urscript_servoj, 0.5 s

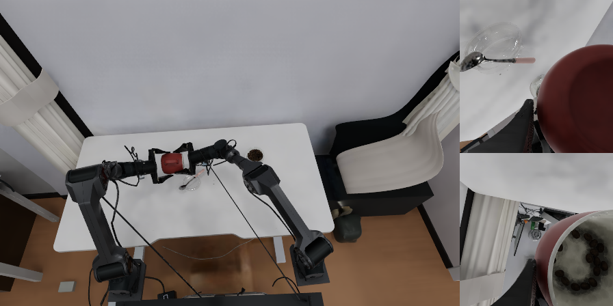R joints 29 162 -130 82 53 57, 444 160 150, 2 93 -38, -97 -7 -21, 90. L joints 11 128 -64 -90 51 8, 438 197 154, 42 -73 -54, 82 5 57, 93. Camera -163 -49 1139, 54 -2 -84, -7 -100 -2
servoj([0.5098, 2.8324, -2.2653, 1.4351, 0.9164, 1.0018]) # right
rq_move(25) # right
servoj([0.1880, 2.2377, -1.1140, -1.5677, 0.8958, 0.1337]) # left
rq_move(17) # left

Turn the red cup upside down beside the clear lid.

servoj([0.5093, 2.8313, -2.2778, 1.4625, 0.9276, 1.0140]) # right
rq_move(0) # right
servoj([0.1883, 2.2382, -1.1154, -1.5675, 0.8787, 0.1470]) # left
rq_move(120) # left
